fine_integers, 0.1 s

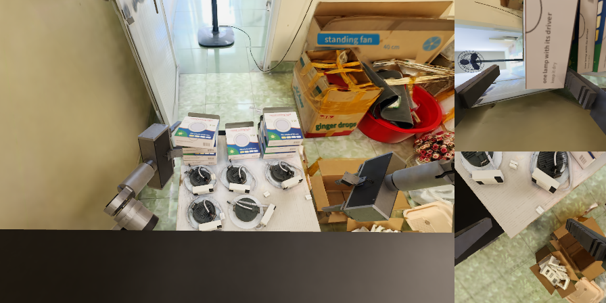R 374 -296 150, 20 29 -94, 82 -57 0, 92. L 560 162 186, 88 -22 -42, -42 4 -91, 71. Base. Head 0 57. Camera 145 -2 740, 54 1 -84, 1 -100 -1
37391,-29552,14991,-26067,-13578,-4749,9200,56044,16214,18642,-14164,17048,-11382,7068,0,0,0,0,9971

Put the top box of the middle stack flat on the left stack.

37406,-29546,14982,-26074,-13567,-4749,9200,56044,16214,18642,-14164,17048,-11382,6961,0,0,-1,1,9967
